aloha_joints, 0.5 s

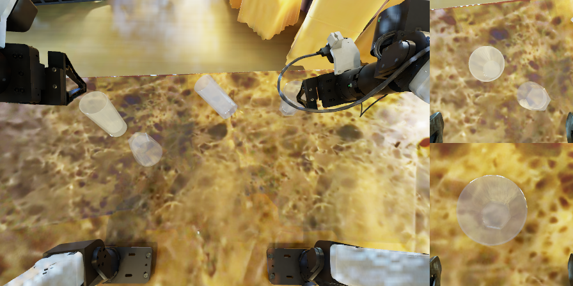R joints -10 90 69 -42 -13 -23, 378 -260 141, 47 13 -87, 27 -96 0, 98. L joints 8 72 86 -74 5 9, 280 254 284, 51 -2 -86, -5 -100 -1, 93. Camera 68 -8 544, 40 0 -92, 1 -100 1
[0.131, 1.250, 1.494, -1.290, 0.080, 0.162, 0.95, -0.173, 1.571, 1.199, -0.730, -0.218, -0.400, 1.00]

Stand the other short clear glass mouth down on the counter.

[0.197, 1.334, 1.648, -1.443, 0.102, 0.183, 0.95, -0.134, 1.571, 1.230, -0.755, -0.186, -0.344, 1.00]
